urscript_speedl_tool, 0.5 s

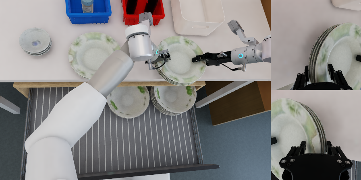R 371 654 364, -50 83 22, 86 51 3, 43. L 211 657 356, 48 83 27, 86 -51 4, 44. Camera 728, 16 93 32, 99 -17 0

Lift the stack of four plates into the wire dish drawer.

speedl(in_tool([-0.140, -0.015, -0.026, 0.00, 0.00, 0.00]), a=5) # right
rq_move(166) # right
speedl(in_tool([-0.135, -0.016, -0.043, 0.00, 0.00, 0.00]), a=5) # left
rq_move(166) # left
